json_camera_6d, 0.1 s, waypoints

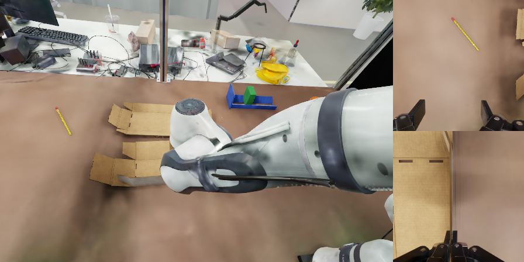R -58 165 709, -12 64 76, 14 77 -62, 4. L -556 -231 504, -20 72 66, 98 15 14, 79. Camera 717, 13 -63 -76
{"right": {"position": [-0.058, 0.165, 0.709], "rotation": [0.982, -0.033, 0.186, 0.144, 0.769, -0.622], "gripper": 0.004}, "left": {"position": [-0.556, -0.231, 0.504], "rotation": [0.000, -0.676, 0.737, 0.979, 0.149, 0.136], "gripper": 0.079}}

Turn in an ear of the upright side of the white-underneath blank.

{"right": {"position": [-0.059, 0.170, 0.716], "rotation": [0.982, -0.034, 0.185, 0.141, 0.781, -0.608], "gripper": 0.000}, "left": {"position": [-0.531, -0.196, 0.504], "rotation": [0.134, -0.684, 0.717, 0.972, 0.230, 0.038], "gripper": 0.072}}
